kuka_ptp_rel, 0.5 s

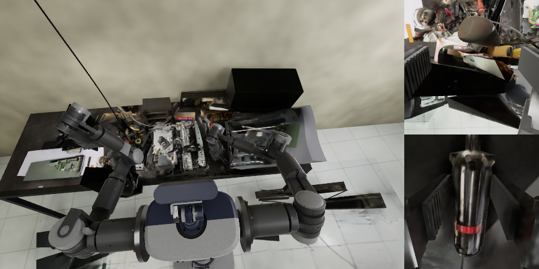R joints -33 84 20 -73 39 100 18, 500 -180 28, 18 -21 -96, 62 -74 28, 36. L joints 9 104 66 101 -119 147 56, 420 415 400, 29 2 -96, 0 -100 -2, 74. Camera -122 -37 1300, 54 -3 -84, -9 -100 -3

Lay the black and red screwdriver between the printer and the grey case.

R: PTP_REL {A1 1.49, A2 4.02, A3 6.75, A4 9.54, A5 -0.77, A6 3.52, A7 12.20}
R: GRIP(22.2)
